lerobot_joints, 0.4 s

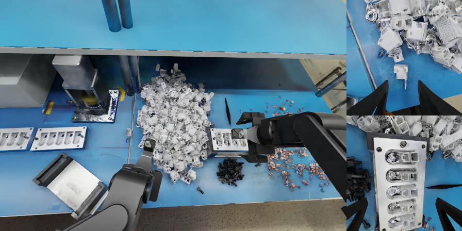R joints -72 31 79 -31 4 62 -8, 614 -343 80, 27 23 -93, 96 -5 27, 100. L joints 56 -5 -79 70 62 46 -67, 513 -31 48, 24 -9 -97, -29 -96 1, 43. Camera 432 -68 553, 50 -10 -86, -7 -99 8
{"right_j1.pos": -72.1, "right_j2.pos": 30.7, "right_j3.pos": 78.7, "right_j4.pos": -30.8, "right_j5.pos": 4.2, "right_j6.pos": 62.2, "right_j7.pos": -8.3, "right_grip.pos": 100, "left_j1.pos": 56.4, "left_j2.pos": -4.9, "left_j3.pos": -79.4, "left_j4.pos": 69.8, "left_j5.pos": 62.3, "left_j6.pos": 45.9, "left_j7.pos": -67.1, "left_grip.pos": 43}

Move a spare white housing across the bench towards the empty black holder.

{"right_j1.pos": -72.1, "right_j2.pos": 30.7, "right_j3.pos": 78.7, "right_j4.pos": -30.8, "right_j5.pos": 4.2, "right_j6.pos": 62.2, "right_j7.pos": -8.3, "right_grip.pos": 100, "left_j1.pos": 55.4, "left_j2.pos": -3.9, "left_j3.pos": -79.5, "left_j4.pos": 64.7, "left_j5.pos": 62.9, "left_j6.pos": 41.6, "left_j7.pos": -64.5, "left_grip.pos": 44}
